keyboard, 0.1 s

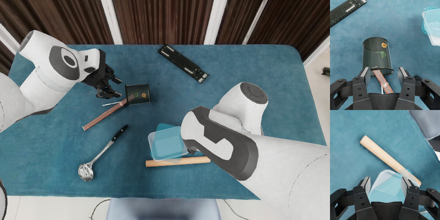R 109 739 201, -27 96 -10, -68 -27 -68, 53. L -180 713 414, 55 83 6, 7 2 -100, 48. Camera 868, 0 91 41, 100 0 0

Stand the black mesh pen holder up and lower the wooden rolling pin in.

R> d1 k1 e3 L> a7 f8 w11 q1 l1
